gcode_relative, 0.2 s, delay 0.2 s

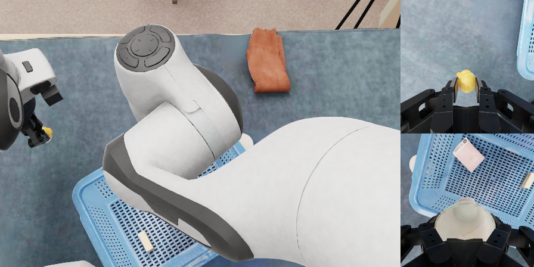R 324 106 174, 1 -3 -100, -86 51 -2, 64. L 315 366 171, 0 1 -100, -77 -64 0, 25. Camera 81 20 891, 35 5 -94, 13 -99 0

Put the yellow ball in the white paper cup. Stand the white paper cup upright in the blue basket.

T1 G91 G1 X-21.4 Y6.2 Z-16.4 A0.2 B-0.2 C-0.3 S63.9
T2 G91 G1 X2.3 Y6.6 Z0.4 A0.0 B0.0 C0.0 S0.2
